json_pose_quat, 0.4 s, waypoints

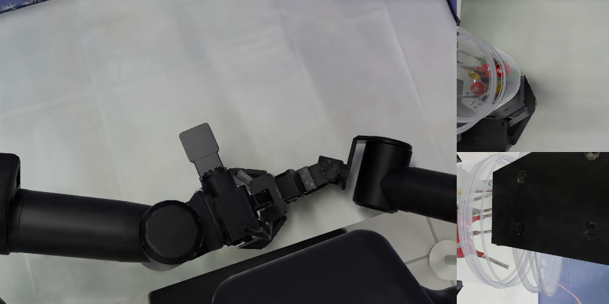R 204 41 32, -9 97 -22, 100 9 0, 106. L 201 27 113, -1 0 -100, 9 -100 0, 103. Camera 145 46 1106, 16 -5 -99, -31 -95 0
{"right": {"position": [0.204, 0.041, 0.032], "rotation": [0.462, -0.524, -0.578, -0.423], "gripper": 0.106}, "left": {"position": [0.201, 0.027, 0.113], "rotation": [0.001, 0.999, 0.045, -0.005], "gripper": 0.103}}

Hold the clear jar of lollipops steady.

{"right": {"position": [0.204, 0.044, 0.033], "rotation": [0.462, -0.523, -0.578, -0.423], "gripper": 0.107}, "left": {"position": [0.202, 0.028, 0.113], "rotation": [-0.002, 0.999, 0.042, 0.001], "gripper": 0.088}}
